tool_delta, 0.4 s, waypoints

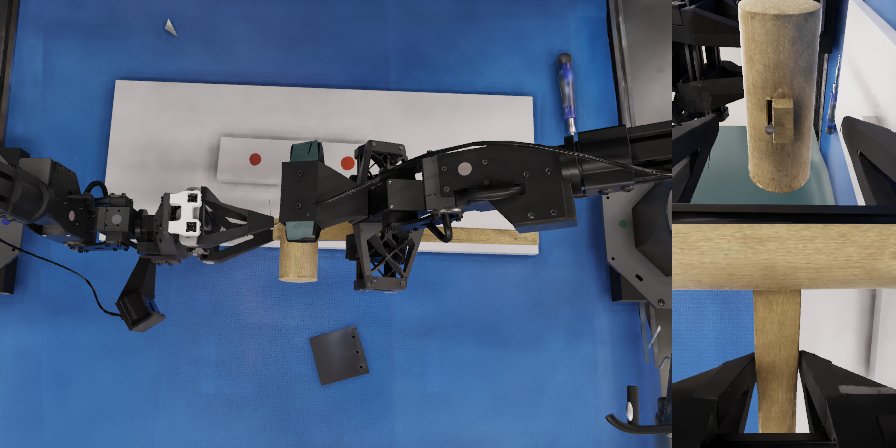R 44 674 134, -30 95 0, 2 0 100, 20. L -56 674 135, 100 3 -2, -3 100 0, 66. Camera 794, 4 98 21, 100 -4 0

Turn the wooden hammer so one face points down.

R500500500500500500480 L498497546497499498500
